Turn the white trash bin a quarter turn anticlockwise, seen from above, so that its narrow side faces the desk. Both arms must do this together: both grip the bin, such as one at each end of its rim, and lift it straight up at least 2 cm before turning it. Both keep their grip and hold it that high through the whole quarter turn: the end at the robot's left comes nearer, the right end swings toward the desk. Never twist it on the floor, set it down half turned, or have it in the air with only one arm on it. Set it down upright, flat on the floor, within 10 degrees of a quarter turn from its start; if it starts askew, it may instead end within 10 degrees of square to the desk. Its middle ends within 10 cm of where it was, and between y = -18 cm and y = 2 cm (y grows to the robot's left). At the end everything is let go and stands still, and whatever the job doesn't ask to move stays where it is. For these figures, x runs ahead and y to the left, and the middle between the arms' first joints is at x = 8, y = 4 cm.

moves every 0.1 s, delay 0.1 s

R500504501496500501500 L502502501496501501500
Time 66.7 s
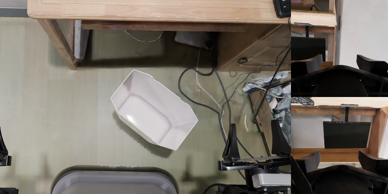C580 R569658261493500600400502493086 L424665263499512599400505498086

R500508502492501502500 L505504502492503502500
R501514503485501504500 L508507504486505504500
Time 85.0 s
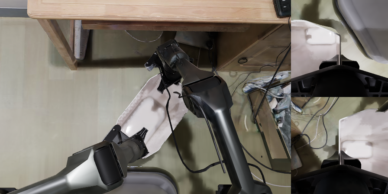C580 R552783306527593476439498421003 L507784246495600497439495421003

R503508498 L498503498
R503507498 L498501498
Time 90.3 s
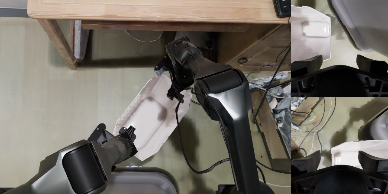C580 R558759294530588464435491424085 L495761246490599495442490419085

hold
hold
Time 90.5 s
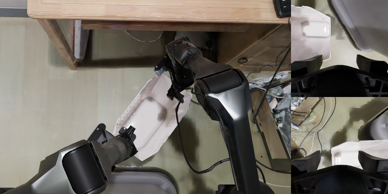C580 R558759294530588464435491424085 L495761246490599495442490419085

hold
hold
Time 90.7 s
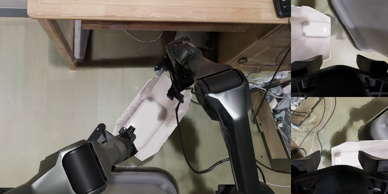C580 R558759294530588464436491424085 L495761246490599495442490419085

hold
hold
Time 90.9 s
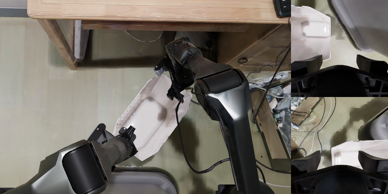C580 R558759294530588464436491424085 L495761246490599495442490419085

hold
hold
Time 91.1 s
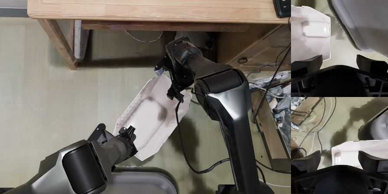C580 R558759294530588464436491424085 L495761246490599495442490419085

done
